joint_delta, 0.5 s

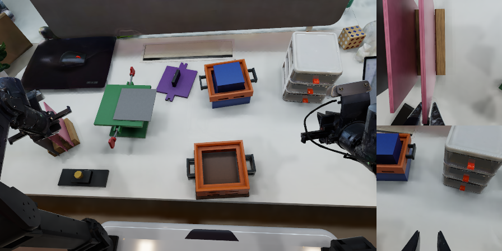R joints 10 50 51 -34 0 0, 294 -253 234, 81 15 -57, 18 -98 0, 17. L joints 30 87 74 -55 -1 -4, 300 484 136, 27 18 -95, 56 -83 0, 3. Camera -11 -9 742, 48 12 -87, 6 -99 -11

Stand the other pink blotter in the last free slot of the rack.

R500500500500500500501 L498499467536498497497
